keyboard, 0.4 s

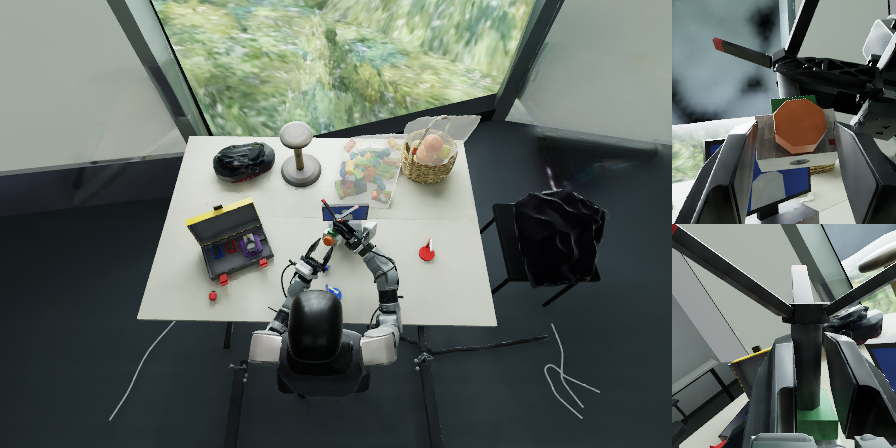R -2 968 525, -71 -27 66, 48 50 72, 16. L -38 1010 470, 51 -53 68, 82 6 -57, 41. Camera 1193, 0 88 47, 100 0 0

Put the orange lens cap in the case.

R> x16 L> d4 r4 w5 x1
